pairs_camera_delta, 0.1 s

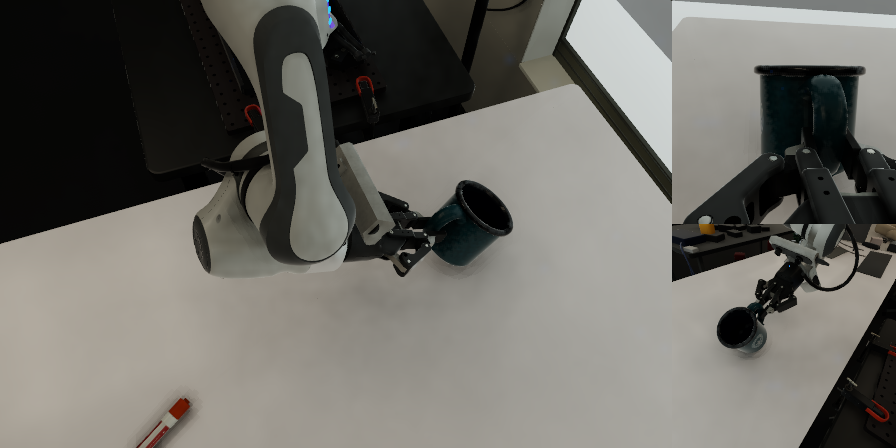R 140 8 843, 86 -4 50, 33 79 -52, 23. Camera 825, 0 -51 -86

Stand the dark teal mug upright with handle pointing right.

position x=-17 y=+21 z=+45 rotation rx=+1.0 ry=-5.3 rz=+2.1 grip=-23
